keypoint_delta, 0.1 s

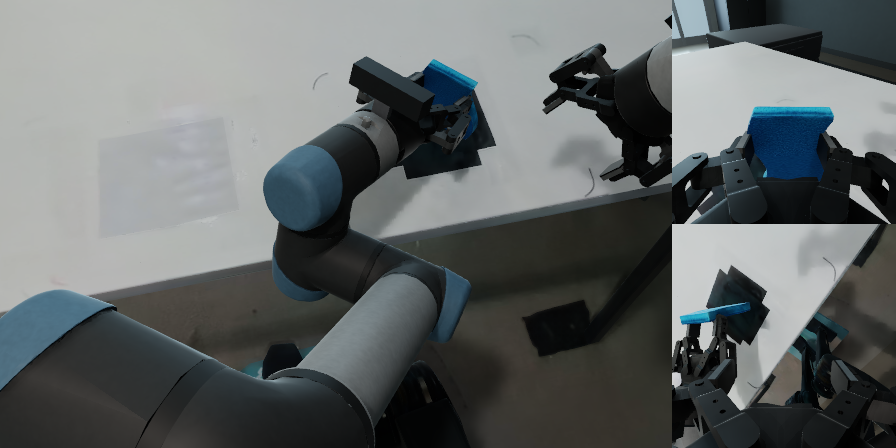R 256 658 467, -27 93 26, 66 37 -65, 85. L 130 757 605, 58 36 73, 79 -4 -61, 55. Camera 860, 0 87 48, 100 0 0

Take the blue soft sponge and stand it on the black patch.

R500500500498499502504502497 L502506502469501524529498477
